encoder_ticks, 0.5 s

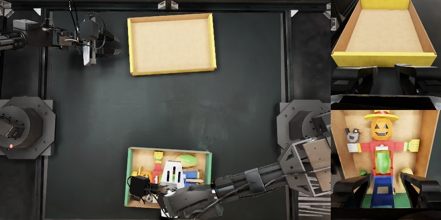R joints 21 30 -9 -2 71 26, -162 -24 71, 1 -1 -100, 100 -8 1, 57. L joints 65 15 45 81 -48 -33, 273 166 46, 6 -86 -51, -100 -8 1, 24. Camera 1 3 847, 7 0 -100, 1 -100 0
2285,2387,1943,2024,2859,2349,57,2784,2222,2565,2972,1498,1677,24

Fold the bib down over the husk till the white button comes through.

2292,2375,1945,2026,2859,2349,57,2784,2222,2565,2972,1498,1677,23
